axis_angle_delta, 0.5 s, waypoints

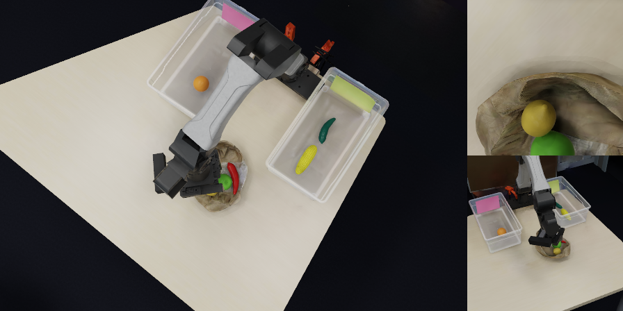R 352 38 74, 10 17 -98, -69 -70 -20, 55. Camera 421 134 1092, -13 -10 -99, -61 79 0

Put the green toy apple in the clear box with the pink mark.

position: -0.5 1.0 -4.3; rotation: -0.46 0.68 0.57 1.3; gripper: 5.5
